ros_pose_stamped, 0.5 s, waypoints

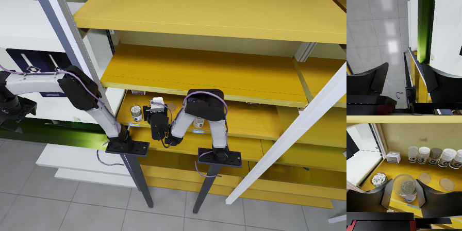R 168 114 136, 96 28 2, 28 -96 -6, 58. L -33 632 205, 9 48 -87, 100 -7 6, 87. Camera -421 -54 841, 61 8 -79, 12 -99 0
right_pose: {position: {x: 0.1682, y: 0.1143, z: 0.1363}, orientation: {x: -0.697, y: -0.077, z: -0.702, w: 0.120}}
right_gripper: {position: 0.0582}
left_pose: {position: {x: -0.0331, y: 0.6320, z: 0.2046}, orientation: {x: -0.704, y: -0.664, z: -0.203, w: 0.149}}
left_gripper: {position: 0.0870}

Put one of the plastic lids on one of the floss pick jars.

right_pose: {position: {x: 0.1671, y: 0.1657, z: 0.1289}, orientation: {x: -0.714, y: -0.139, z: -0.674, w: 0.132}}
right_gripper: {position: 0.0467}
